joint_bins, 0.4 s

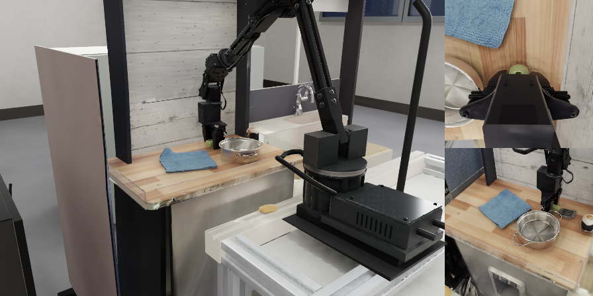R joints -4 28 5 2 55 -94, 372 -27 14, 0 0 -100, 100 -4 0, 33. Camera -350 467 290, 77 -55 -32, -58 -81 0

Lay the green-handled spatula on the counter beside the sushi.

130 121 123 127 140 130 151
